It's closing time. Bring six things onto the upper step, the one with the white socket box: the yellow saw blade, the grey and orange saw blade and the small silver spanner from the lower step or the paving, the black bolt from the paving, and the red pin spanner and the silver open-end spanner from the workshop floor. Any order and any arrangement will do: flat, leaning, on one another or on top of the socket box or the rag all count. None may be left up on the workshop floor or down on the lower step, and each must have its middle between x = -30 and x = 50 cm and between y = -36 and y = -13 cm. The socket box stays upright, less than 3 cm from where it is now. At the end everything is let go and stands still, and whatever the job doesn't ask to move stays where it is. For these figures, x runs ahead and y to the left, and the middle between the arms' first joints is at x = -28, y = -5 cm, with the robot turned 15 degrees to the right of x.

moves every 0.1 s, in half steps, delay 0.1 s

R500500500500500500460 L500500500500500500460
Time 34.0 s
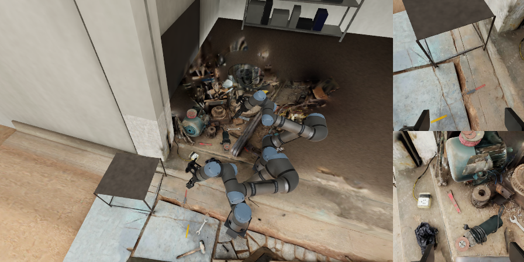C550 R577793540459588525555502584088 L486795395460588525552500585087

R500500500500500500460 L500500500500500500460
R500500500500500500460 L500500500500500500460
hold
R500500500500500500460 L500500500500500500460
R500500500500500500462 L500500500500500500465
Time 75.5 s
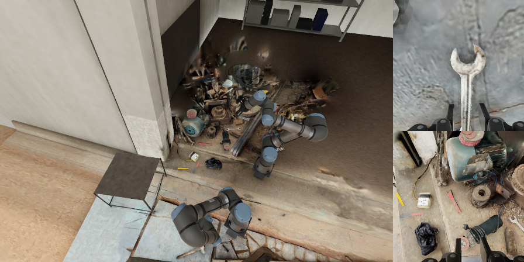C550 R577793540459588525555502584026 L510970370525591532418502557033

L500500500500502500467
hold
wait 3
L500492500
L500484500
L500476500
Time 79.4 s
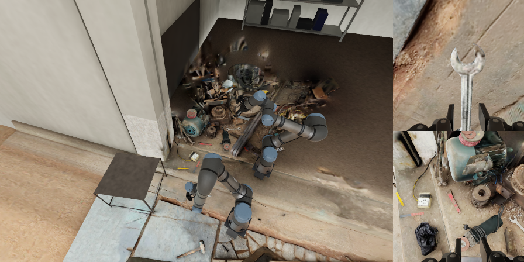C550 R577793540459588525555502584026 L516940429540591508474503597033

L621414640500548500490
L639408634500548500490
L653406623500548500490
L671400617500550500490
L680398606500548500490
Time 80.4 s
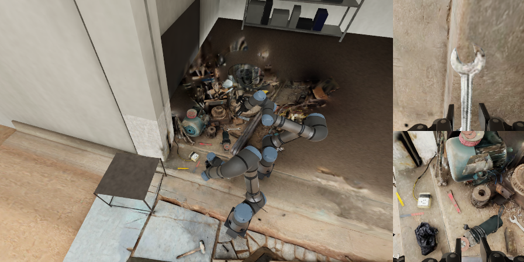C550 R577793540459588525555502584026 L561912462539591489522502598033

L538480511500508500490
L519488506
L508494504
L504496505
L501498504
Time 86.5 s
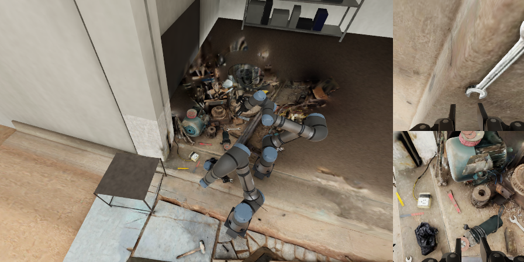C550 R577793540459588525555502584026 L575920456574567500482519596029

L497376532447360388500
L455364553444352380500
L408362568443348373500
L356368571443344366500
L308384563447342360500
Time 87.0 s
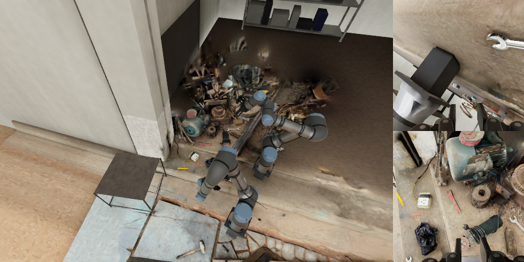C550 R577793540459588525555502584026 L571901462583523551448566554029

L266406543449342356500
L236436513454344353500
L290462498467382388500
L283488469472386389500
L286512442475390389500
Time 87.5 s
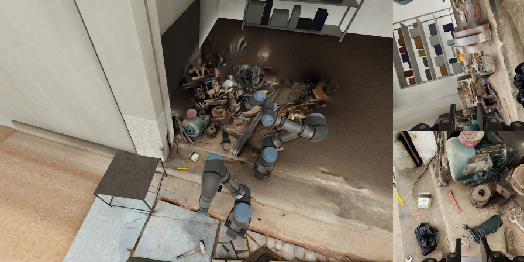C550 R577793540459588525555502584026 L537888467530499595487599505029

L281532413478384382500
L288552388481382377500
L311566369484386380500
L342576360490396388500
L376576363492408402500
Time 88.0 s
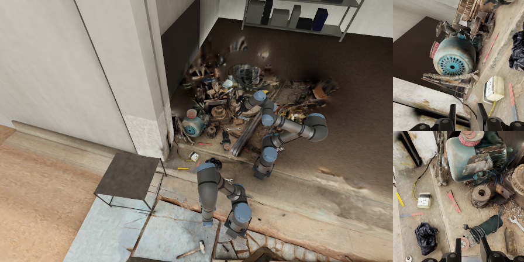C550 R577793540459588525555502584026 L506894453472510595546589504029

L410572375495422416500
L438560396497438432500
L461546424499454451500
L479530451499470468500
L490518473500484483500
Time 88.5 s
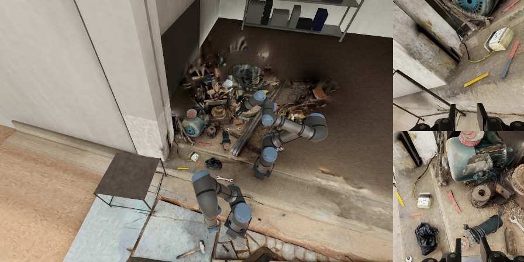C550 R577793540459588525555502584026 L494903437447527581570567524029

L497510485500492490500
L500506493
L500504497
hold
L493506490499494496500
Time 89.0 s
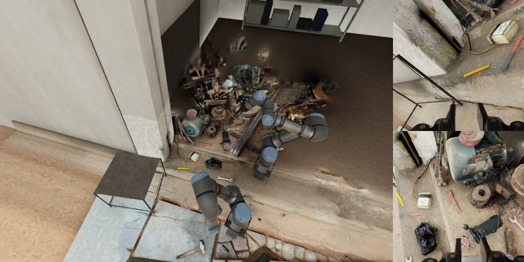C550 R577793540459588525555502584026 L494904435446529579572564526029

L474516465500482487500
L447532422501464472500
L424554367504440452500
L410576308507414432500
L412598249513390416500
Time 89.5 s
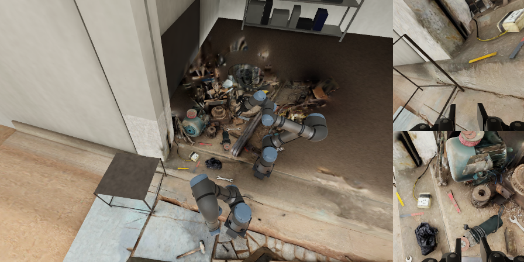C550 R577793540459588525555502584026 L487909424437537568575553540029

L436580292512410432500
L462592257517394423500
L499600230523380413500
L510582278519402431500
L551590253526384421500
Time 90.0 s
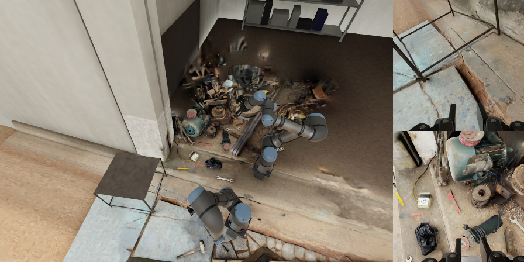C550 R577793540459588525555502584026 L479923387429562533555519581029

L599590243531368415500
L591572296526392431500
L636570293530378423500
L676560308535370419500
L649544355528396434500
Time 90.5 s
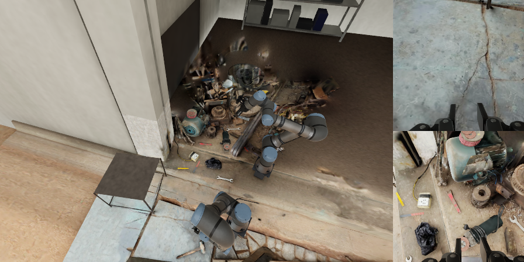C550 R577793540459588525555502584026 L493936353448585505499494600029

L683534370533386431500
L702520396535384429500
L719508416537378425500
L721494439538380427500
L703484465536394434500
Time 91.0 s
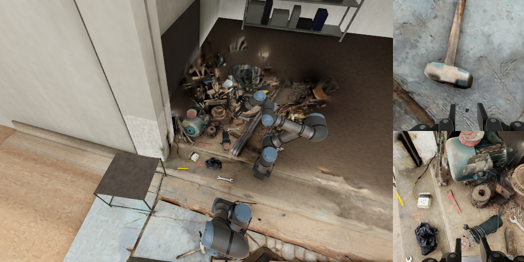C550 R577793540459588525555502584026 L523940335484599501438489578029

L669478482530412446500
L624478496522436459500
L579484499515460474500
L544490500508476484500
L523494501504488492500
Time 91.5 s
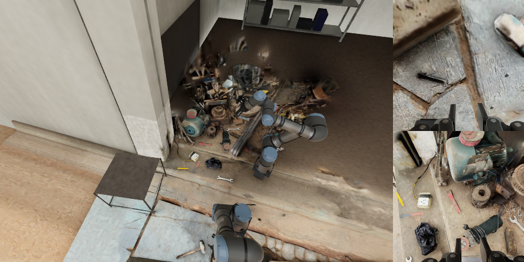C550 R577793540459588525555502584026 L543937333505599512412499548029

L510498500500494497500
hold
hold
hold
hold
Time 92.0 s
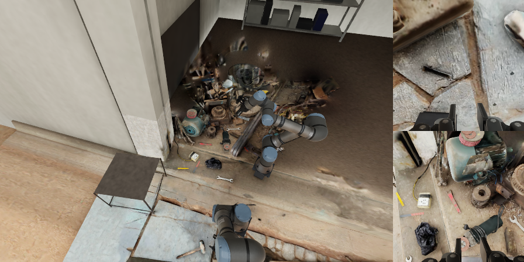C550 R577793540459588525555502584026 L545937333506599513411500546029

hold
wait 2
L499504496500496500500
L506514491499484498500
L511532482496464495500
L521552475494442495500
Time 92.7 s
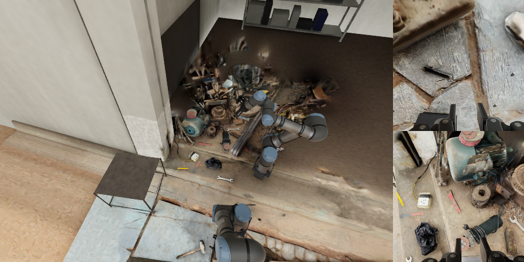C550 R577793540459588525555502584026 L545938333506599512409500542029

L529572469491420492500
L537588465488402491500
L542600466487388490500
L547606470487380490500
L547608476487378490500
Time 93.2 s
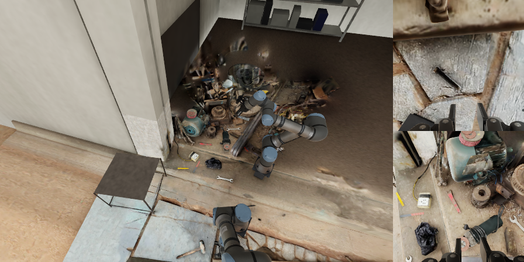C550 R577793540459588525555502584026 L550950327505599509400506497029

L547602483487382490500
L542594489488392491500
L534578495491410492500
L526558498494432495500
L516538501496456495500
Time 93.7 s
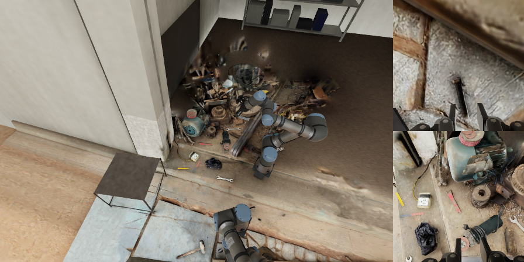C550 R577793540459588525555502584026 L556963325506600506418508444029

L508522501498474497500
L506512501499486498500
L503508500500494500500
L501504502
hold
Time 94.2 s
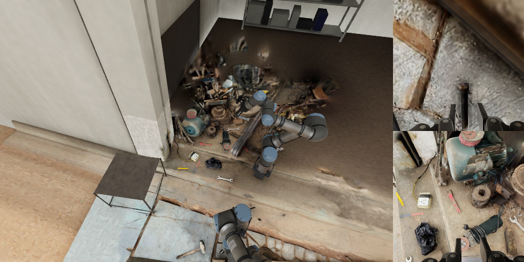C550 R577793540459588525555502584026 L557966325506600505424508435029

hold
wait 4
L501506502
L503512500
L504518502
L504522502
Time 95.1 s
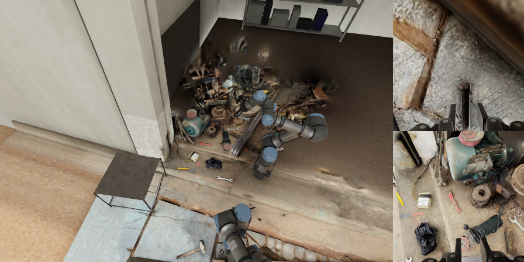C550 R577793540459588525555502584026 L557967326506600506424508435029

L503520500
L501518502
L500514500
L500510500
L500508500
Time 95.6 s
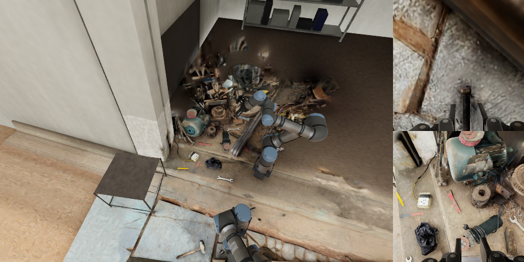C550 R577793540459588525555502584026 L557970326506600506424508435029

L500506500
hold
hold
L500502500499500498471
L500500500499500498471
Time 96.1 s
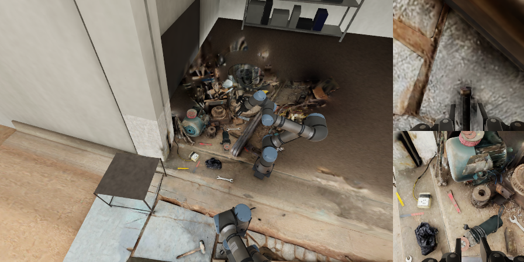C550 R577793540459588525555502584026 L557971326506600506424508435029

L500500500500500500471
hold
L500500500500500500483
L500500500500500500487
L500500500500500500487
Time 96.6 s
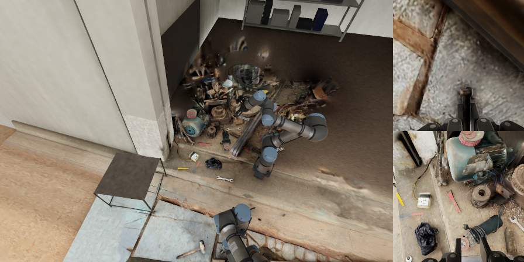C550 R577793540459588525555502584026 L557971326506600505424508435013

L500500500500500500487
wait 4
L500492500
L500484500
L500476500
L500470500
L500466500
L500466500
L500474500
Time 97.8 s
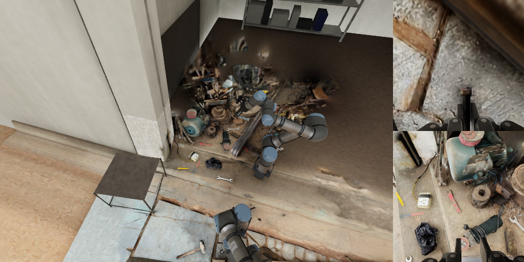C550 R577793540459588525555502584026 L557967326506600506424508435013

L500482500
L502488499
L502494499
hold
hold
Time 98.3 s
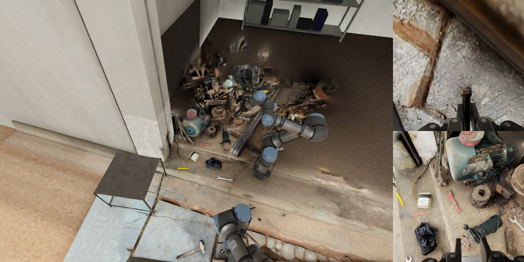C550 R577793540459588525555502584026 L557964326506600505424508435013

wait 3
L497498500
L490490493500508500490
L478478484498516501490
L464462475497528502490
L443444467494540505490
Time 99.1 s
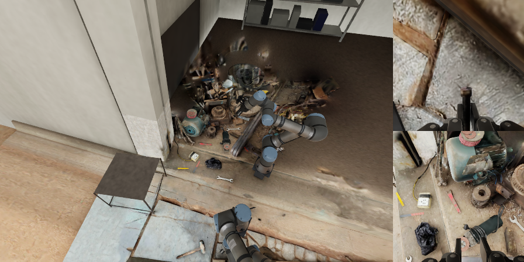C550 R577793540459588525555502584026 L556963325506600505422508438013

L422424468492552506490
L399406475492560506490
L377388489492568509490
L360372509493574510490
L349358534493578510490
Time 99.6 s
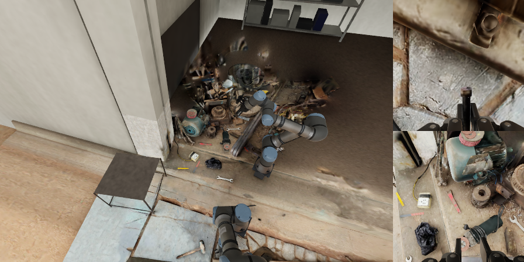C550 R577793540459588525555502584026 L542950321504600500407503463013

L345348562494580512490
L351344590495580514490
L364344615497578512490
L383350631498572514490
L406360639498566511490
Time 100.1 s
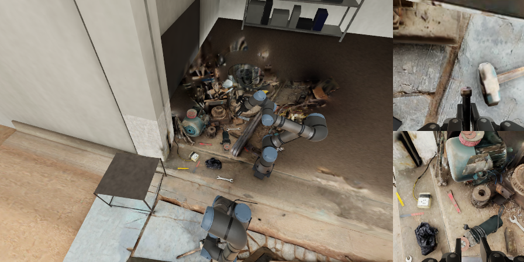C550 R577793540459588525555502584026 L520927332497600497400497504013

L429378632500558510490
L451398616500548507490
L468426588502534506490
L481452559501522504490
L491472534500512503490
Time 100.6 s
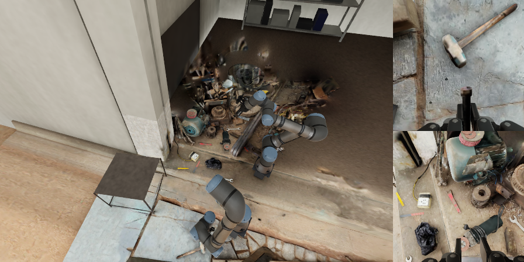C550 R577793540459588525555502584026 L511911349492600499405492529013

L494486519501506502490
L497492510
L498496504
hold
hold
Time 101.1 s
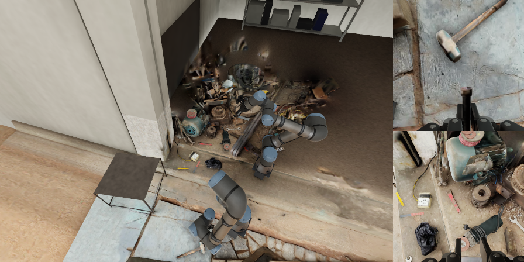C550 R577793540459588525555502584026 L511910351491600499406492532013

hold
L496500501
L482500503500502500490
L464500509502506499490
L441500518502508496490
L418502533502512496490
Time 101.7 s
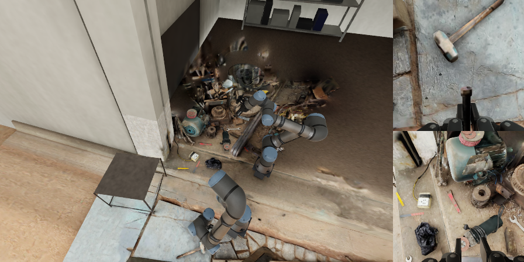C550 R577793540459588525555502584026 L508909352491600500406491533013

L395502553504516495490
L374506578502520493490
L359508612504522492490
L349514649503524490490
L350518690502526489490
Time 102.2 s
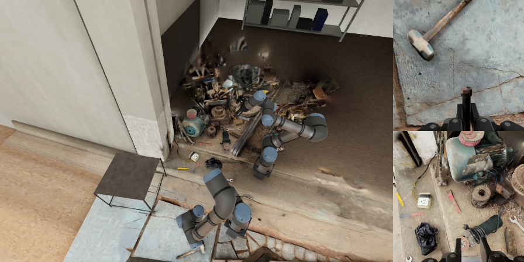C550 R577793540459588525555502584026 L490910362494600502410494542013

L361524732500528487490
L400520691500522490490
L418526722498522491490
L442530752498524491490
L460526706497518492490
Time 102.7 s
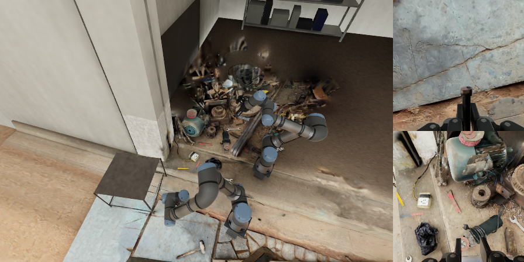C550 R577793540459588525555502584026 L472912393499600503416498554013

L482532742497520492490
L509538772494522492490
L516532720495518494490
L544536748494520495490
L574540761494522495490
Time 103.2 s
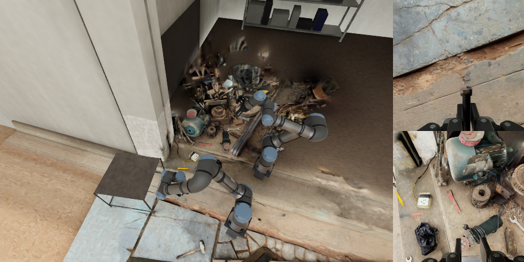C550 R577793540459588525555502584026 L470917430503600501422502562013

L567534709495516496490
L594538722494518495490
L618540721492518496490
L600532672493514498490
L617534672493514498490
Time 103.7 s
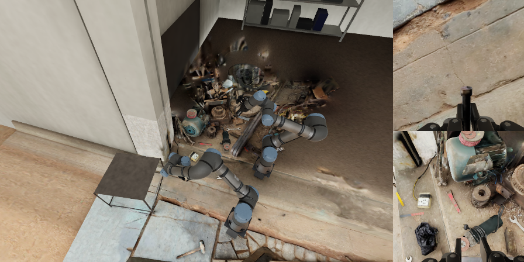C550 R577793540459588525555502584026 L483922465505600497429506570013

L624534662493514498490
L629534651494514499490
L622532631494512499490
L597526598494510499490
L565518561497506500490
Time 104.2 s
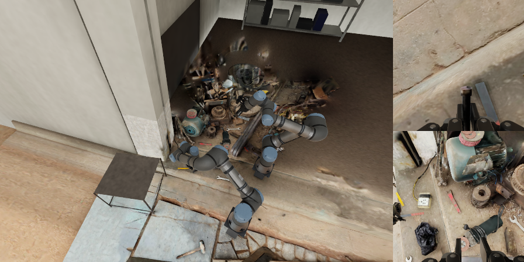C550 R577793540459588525555502584026 L500926487506600494434508574013

L539512533
L519508516
L509508506
L504506502
L502506499
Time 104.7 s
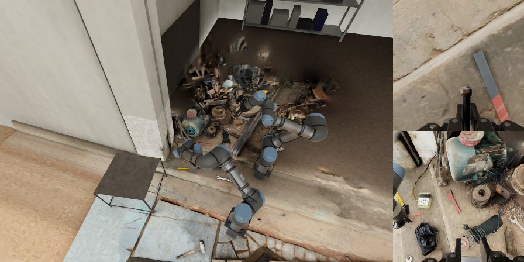C550 R577793540459588525555502584026 L505927492506600494435508575013

L502506499
L500504497
hold
hold
L499508498
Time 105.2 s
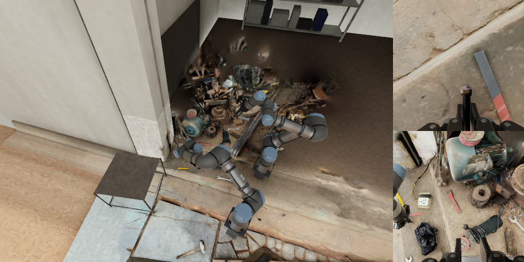C550 R577793540459588525555502584026 L505927492506600494435509575013

L500516500
L500522500
L500528500
L498522501
L498518501
L498514501
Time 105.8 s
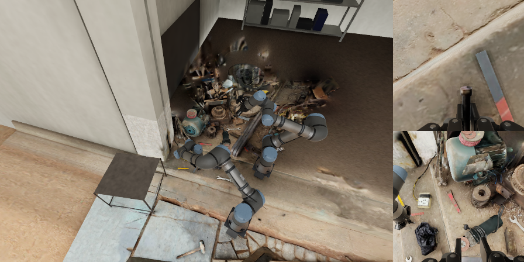C550 R577793540459588525555502584026 L505931491506600493435509575013

L498510501500500500517
L498506501500500500517
L498502501500500500517
L498500501500500500517
L498496501500500500511
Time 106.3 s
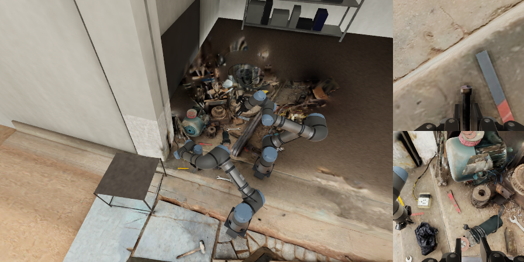C550 R577793540459588525555502584026 L505932491506600493435509575030

L498494501
L498484501
L500476500
L500468500
L498460501
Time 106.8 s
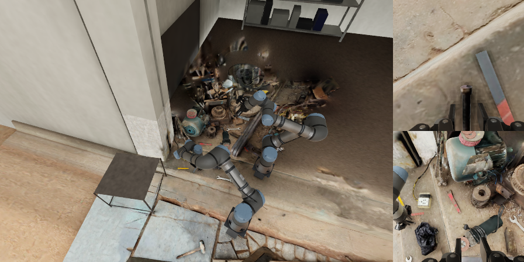C550 R577793540459588525555502584026 L505931491506600493435509575029

L498456501
L500454500
L500464500
L500472500
L500482500
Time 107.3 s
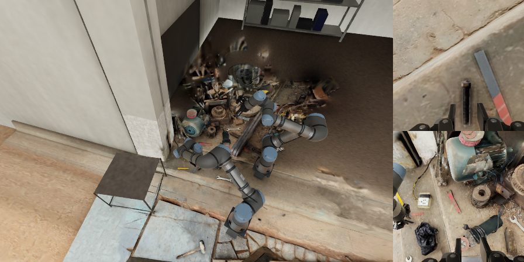C550 R577793540459588525555502584026 L505926492506600493435509575029

L500488500
L500492500
L500494500
L500494500
L500496500
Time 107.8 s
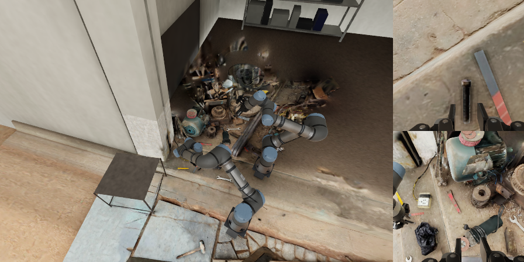C550 R577793540459588525555502584026 L505925492506600493435509575029

hold
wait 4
L469488485500494500500
L396450443500478500500
L303400377500456500500
L316406385500460500500
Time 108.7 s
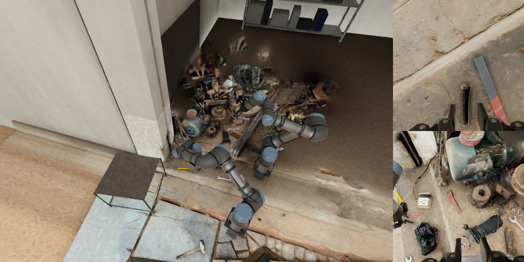C550 R577793540459588525555502584026 L498921488507600493431509572029

L262368323500444500500
L320398357500456500500
L293372304501446502500
L346402345501458502500
L340392317501454502500
